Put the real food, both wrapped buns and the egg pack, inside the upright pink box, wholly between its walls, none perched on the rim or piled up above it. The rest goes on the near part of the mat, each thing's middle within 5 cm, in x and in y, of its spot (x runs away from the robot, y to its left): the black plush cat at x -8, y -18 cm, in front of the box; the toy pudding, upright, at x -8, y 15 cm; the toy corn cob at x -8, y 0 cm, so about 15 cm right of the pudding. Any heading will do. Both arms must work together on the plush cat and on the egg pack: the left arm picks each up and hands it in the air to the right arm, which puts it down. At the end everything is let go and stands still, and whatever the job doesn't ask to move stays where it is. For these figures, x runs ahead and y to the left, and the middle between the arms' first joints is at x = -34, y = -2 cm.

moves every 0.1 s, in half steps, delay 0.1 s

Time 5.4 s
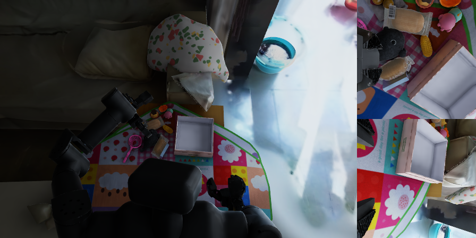C564 R552799330488560579599502513082e565726201 L470802380539591487552466421000e415725322

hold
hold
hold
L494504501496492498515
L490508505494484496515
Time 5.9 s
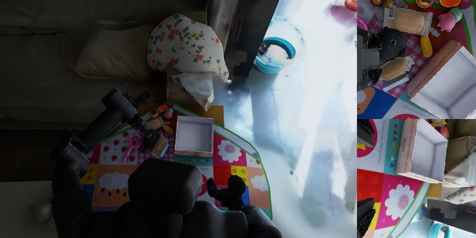C564 R552799330488560579599502513082e565726201 L470802380539591487552466421000e415725322

L483514509493474491539
L485516509491470489531
L488512505493480493522
L492508503495484494534
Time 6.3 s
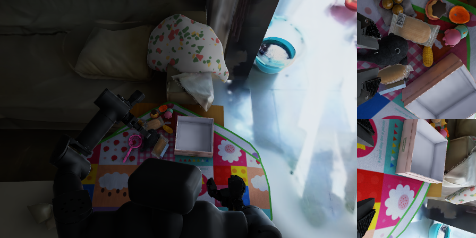C564 R552799330488560579599502513082e565726201 L466805381546588489562459433035e415727320

L494506505495484494528
L490510505493482493521
L494508503495484494509
L492508503495484494518
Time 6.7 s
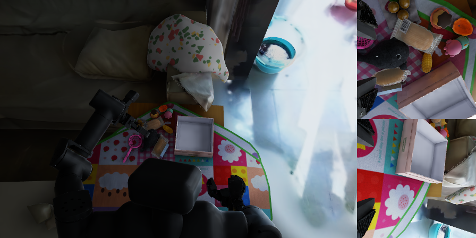C564 R552799330488560579599502513082e565726201 L464806382551586491568454442064e415729319

L492508503495484494516
L494506503496488496513
L498502502498494498506
Le494494503
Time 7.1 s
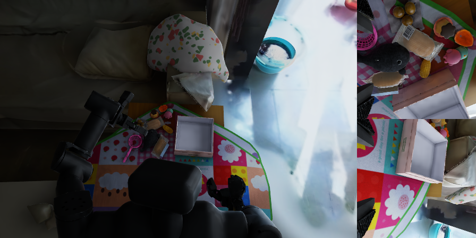C564 R552799330488560579599502513082e565726201 L463808383554584493571450450080e415730318

Le494494503
hold
hold
hold
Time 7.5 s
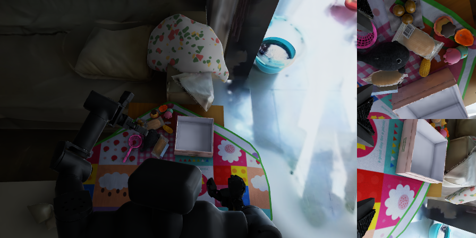C564 R552799330488560579599502513082e565726201 L463808383555584493571450451081e415729319

hold
hold
L510514503496506504500
L520530504489510507500
L534542501491510507500
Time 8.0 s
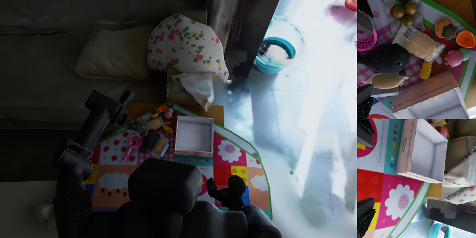C564 R552799330488560579599502513082e565726201 L463810383553584490571450451081e417728320

L534548499496506506500
L529546492
L525538490
L521532492
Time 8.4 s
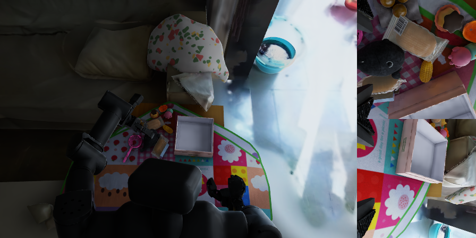C564 R552799330488560579599502513082e565726201 L470819383550585486570450449081e428726325

L519532492
L512518495498500500460
L506506499498500500460
L502500502500502500460
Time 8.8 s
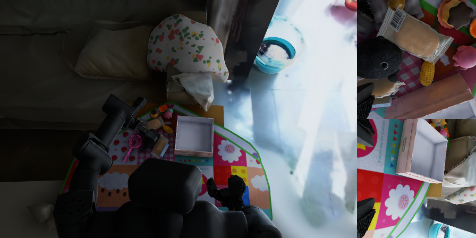C564 R552799330488560579599502513082e565726201 L472824381550585485570450450078e433727325

L502500500502502500460
L502502498500500502460
L500502498500500500460
L500500498500500500460
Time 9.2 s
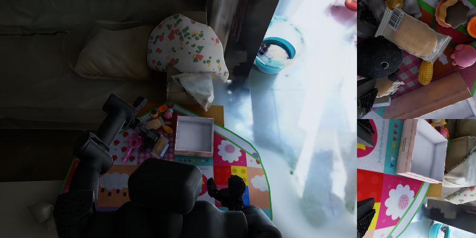C564 R552799330488560579599502513082e565726201 L473823382550585485570450449063e433727326

L500478498
L500458500
L500428504
L502410504
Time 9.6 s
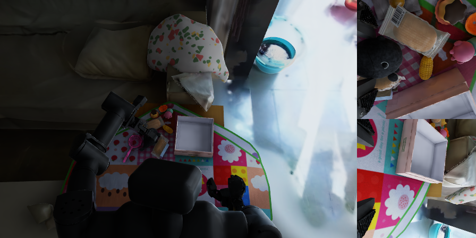C564 R552799330488560579599502513082e565726201 L472818381550585485570450450063e429727325

L502410504e455476506
L499420506e465472509
L496452504
L500484504
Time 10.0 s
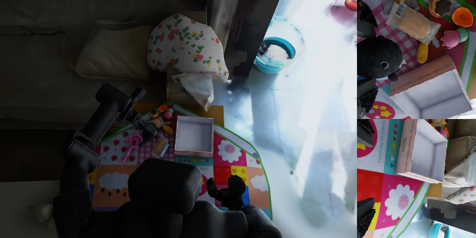C564 R552799330488560579599502513082e565726201 L473802381550585485570450449063e422724325

hold
hold
hold
hold
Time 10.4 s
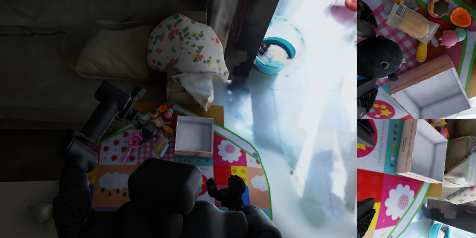C564 R552799330488560579599502513082e566726202 L472801382550585485570450450063e421723326

R484496505500492496500 L502498494502506500490
R469494509501482492500 L503496488504512498490
R448488518501472488500e579514535 L504496482508518497490
R438486523499466486500e592522548 L502500478510522499490
R430482524501462486500 L504500472510526499490
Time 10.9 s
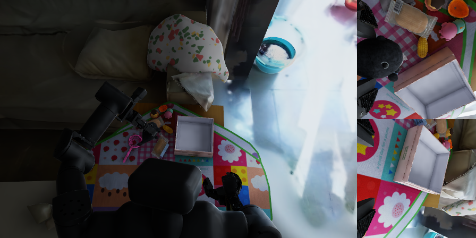C564 R547799331483562577597497524082e572727204 L473800380550585485566451443063e419723325

R430480524501464486500 L507498470510526497490
R432482522501464486500 L502498472510526497490
R430480524501464486500 L502500472510526499490e466486493
R432482524501464486500 L502500472512526499490e468484495
